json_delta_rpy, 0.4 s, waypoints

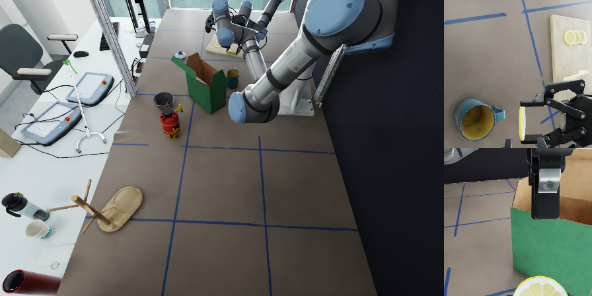R 367 -172 212, 27 82 -50, 95 -31 0, 57. L 388 -121 293, -15 -47 -87, -28 -82 50, 30. Camera 397 1103 1008, 1 -57 -82, -100 -3 1

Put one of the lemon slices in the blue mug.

{"right": {"position": {"x": 1.4, "y": 4.6, "z": -3.4}, "rotation": {"roll": 0.3, "pitch": 0.2, "yaw": 0.0}, "grip": 0.20}, "left": {"position": {"x": -12.0, "y": -35.5, "z": -65.3}, "grip": 0.34}}
